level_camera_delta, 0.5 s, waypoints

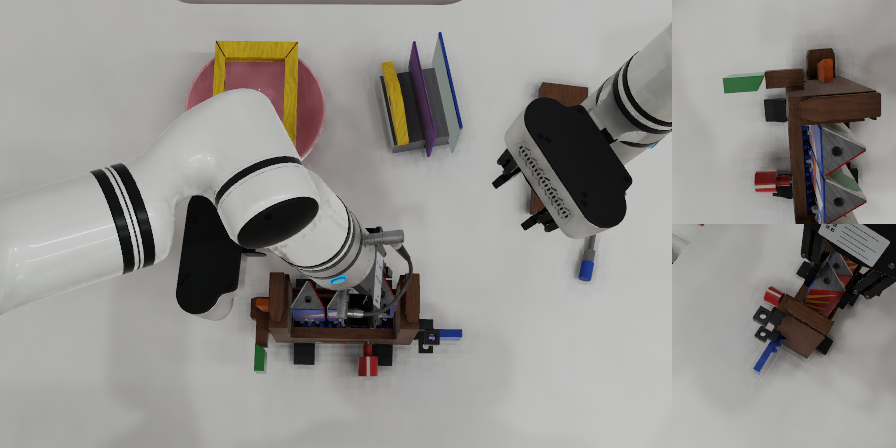R 168 771 239, -25 97 -5, -55 -10 83, 39. L 39 809 161, 27 96 -2, 8 0 100, 28. Camera 950, 0 96 27, 100 0 0

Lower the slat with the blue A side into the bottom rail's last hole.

R500500500500500500499 L500505498500500500472
